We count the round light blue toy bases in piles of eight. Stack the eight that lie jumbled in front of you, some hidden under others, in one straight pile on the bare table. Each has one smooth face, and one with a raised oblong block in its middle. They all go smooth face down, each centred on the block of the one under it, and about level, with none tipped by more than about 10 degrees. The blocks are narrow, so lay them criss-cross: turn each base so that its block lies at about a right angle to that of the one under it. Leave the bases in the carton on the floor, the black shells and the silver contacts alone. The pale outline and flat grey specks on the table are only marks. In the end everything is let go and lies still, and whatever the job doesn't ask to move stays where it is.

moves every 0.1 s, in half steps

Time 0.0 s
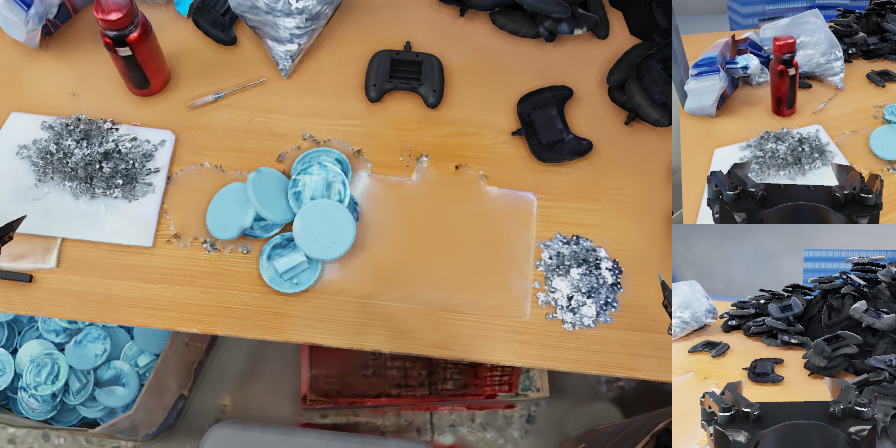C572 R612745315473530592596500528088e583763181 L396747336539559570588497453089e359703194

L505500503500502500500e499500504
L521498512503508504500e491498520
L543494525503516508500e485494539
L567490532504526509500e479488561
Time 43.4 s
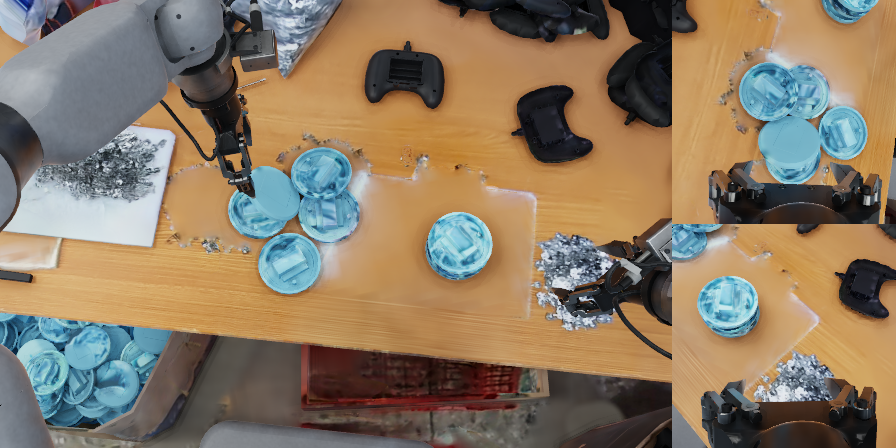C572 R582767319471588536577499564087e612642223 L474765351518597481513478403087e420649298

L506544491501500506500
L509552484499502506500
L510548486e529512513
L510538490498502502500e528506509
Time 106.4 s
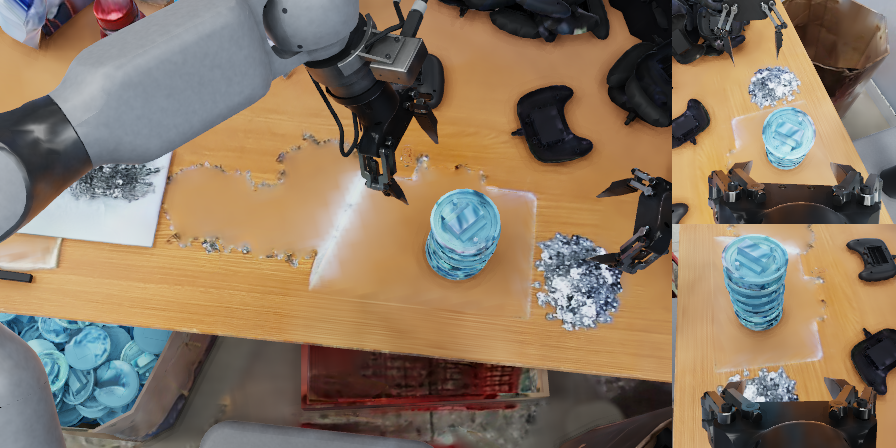C572 R586758330455588514525497597087e623665233 L528732338544587479459498409087e425652301

done
